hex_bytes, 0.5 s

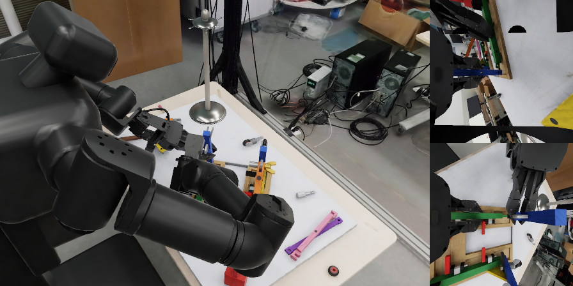R -43 944 758, 11 86 49, 98 0 -21, 20. L -12 883 865, 88 47 -6, 20 -26 95, 18. Camera 977, 0 70 72, 100 0 0

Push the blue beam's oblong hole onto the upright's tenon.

800800800800800800FFF8017D0800800800800FFF
